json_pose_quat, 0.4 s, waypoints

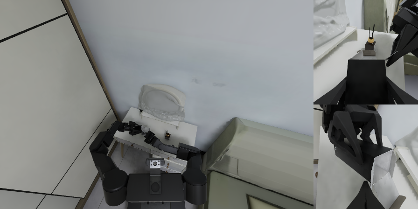R 445 105 141, 67 61 -41, 74 -57 36, 0. L 492 153 143, 0 -97 -22, -100 0 0, 50. Camera -78 -11 1206, 63 0 -78, -1 -100 -1
{"right": {"position": [0.445, 0.105, 0.141], "rotation": [0.089, -0.707, -0.454, -0.534], "gripper": 0.000}, "left": {"position": [0.492, 0.153, 0.143], "rotation": [0.441, 0.555, -0.552, 0.440], "gripper": 0.050}}

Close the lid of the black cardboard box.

{"right": {"position": [0.475, 0.107, 0.153], "rotation": [0.086, -0.700, -0.450, -0.547]}, "left": {"position": [0.492, 0.153, 0.142], "rotation": [0.443, 0.554, -0.550, 0.441], "gripper": 0.047}}
